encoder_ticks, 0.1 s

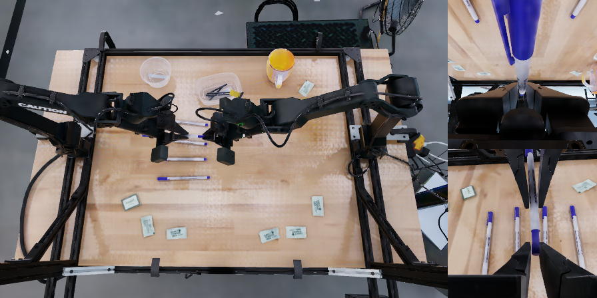R joints 2 101 67 -2 2 2, -5 39 151, 2 80 -60, 100 -3 0, 7. L joints 1 71 42 -13 1 1, -3 102 152, -1 -75 -66, 100 -1 0, 8. Camera -309 -17 972, 31 1 -95, 1 -100 -1
2071,3202,2807,2023,2070,2075,7,2063,2856,2529,1902,2059,2057,8

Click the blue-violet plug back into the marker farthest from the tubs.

2072,3217,2825,2022,2073,2075,0,2062,2856,2529,1903,2059,2057,0
